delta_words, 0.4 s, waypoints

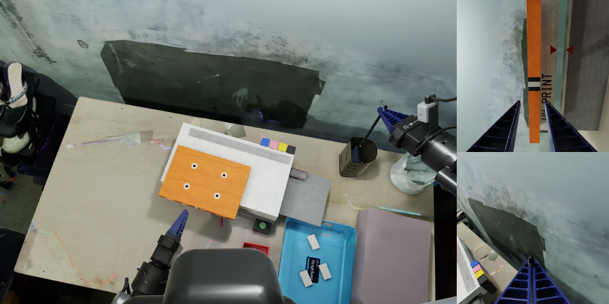R 405 890 465, -52 31 79, 85 12 51, 5. L -101 1078 235, 47 -1 88, 1 100 1, 36. Camera 1221, 1 93 36, 100 -2 0

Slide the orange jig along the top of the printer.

R right 3 down 9 near 2 tipaway 0 close 5 L right 13 tipaway 0 close 20
